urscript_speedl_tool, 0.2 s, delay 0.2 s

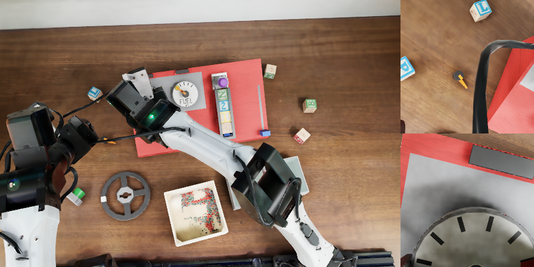R -128 786 393, -14 74 65, 92 -14 35, 67. L -268 669 245, -11 79 60, 77 -31 56, 85. Camera 895, 1 93 36, 100 -1 0

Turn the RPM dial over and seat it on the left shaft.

speedl(in_tool([0.000, 0.000, 0.000, -0.01, -0.01, 0.00]), a=5) # right
rq_move(187) # right
speedl(in_tool([0.000, 0.000, 0.000, 0.00, 0.00, 0.00]), a=5) # left
rq_move(33) # left
